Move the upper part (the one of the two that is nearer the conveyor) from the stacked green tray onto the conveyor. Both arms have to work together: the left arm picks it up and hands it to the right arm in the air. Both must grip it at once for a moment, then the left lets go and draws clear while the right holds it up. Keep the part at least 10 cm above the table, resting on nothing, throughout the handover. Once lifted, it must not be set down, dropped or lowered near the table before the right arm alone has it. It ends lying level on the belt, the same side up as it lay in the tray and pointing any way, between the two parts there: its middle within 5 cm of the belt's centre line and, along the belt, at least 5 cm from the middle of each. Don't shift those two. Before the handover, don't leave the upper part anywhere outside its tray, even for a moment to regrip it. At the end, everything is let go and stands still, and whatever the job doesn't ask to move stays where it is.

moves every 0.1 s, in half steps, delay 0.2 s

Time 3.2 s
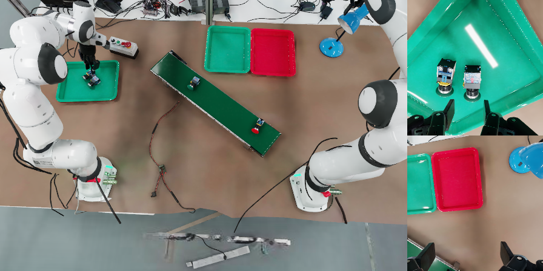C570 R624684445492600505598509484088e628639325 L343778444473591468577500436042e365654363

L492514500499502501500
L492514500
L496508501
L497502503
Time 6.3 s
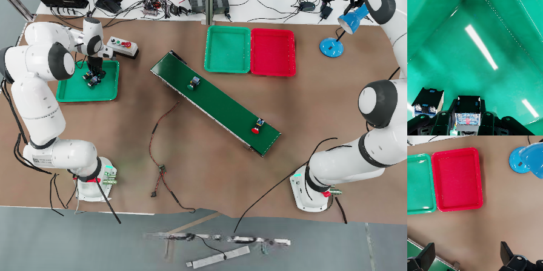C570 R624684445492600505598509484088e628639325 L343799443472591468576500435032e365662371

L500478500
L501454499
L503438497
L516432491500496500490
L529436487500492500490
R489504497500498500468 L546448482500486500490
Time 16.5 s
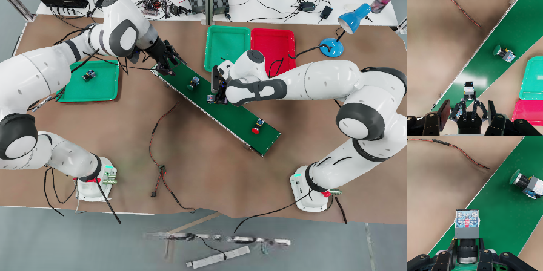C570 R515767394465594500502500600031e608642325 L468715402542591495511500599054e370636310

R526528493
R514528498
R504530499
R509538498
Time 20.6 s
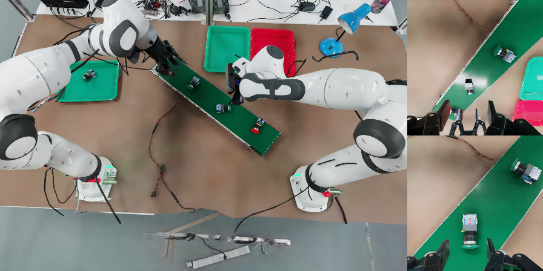C570 R529758391465594500500500600054e616637312 L468715402542591495511500599054e370636310

hold
hold
hold
hold
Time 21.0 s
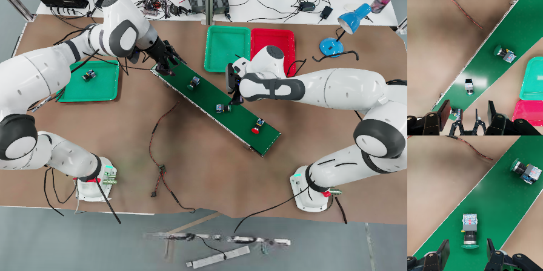C570 R529758391465594500500500600054e616637312 L468715402542591495511500599054e370636310

hold
hold
hold
hold
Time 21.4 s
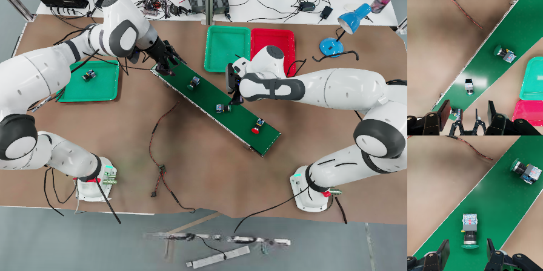C570 R529758391465594500500500600054e616637312 L468715402542591495511500599054e370636310

done
